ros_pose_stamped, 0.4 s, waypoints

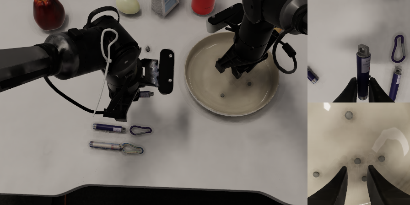R 383 -156 41, -2 -1 -100, 57 -82 -1, 21. L 291 77 83, 13 0 -99, -99 0 -13, 11. Camera -9 -8 715, 41 5 -91, 7 -100 -2
right_pose: {position: {x: 0.3830, y: -0.1563, z: 0.0410}, orientation: {x: 0.955, y: 0.298, z: -0.013, w: 0.000}}
right_gripper: {position: 0.0214}
left_pose: {position: {x: 0.2910, y: 0.0767, z: 0.0835}, orientation: {x: -0.707, y: 0.704, z: -0.048, w: 0.047}}
left_gripper: {position: 0.0114}

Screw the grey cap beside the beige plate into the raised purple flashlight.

right_pose: {position: {x: 0.3840, y: -0.1562, z: 0.0379}, orientation: {x: 0.954, y: 0.299, z: -0.012, w: 0.002}}
right_gripper: {position: 0.0223}
left_pose: {position: {x: 0.2906, y: 0.1136, z: 0.0591}, orientation: {x: -0.683, y: 0.722, z: 0.076, w: 0.076}}
left_gripper: {position: 0.0000}
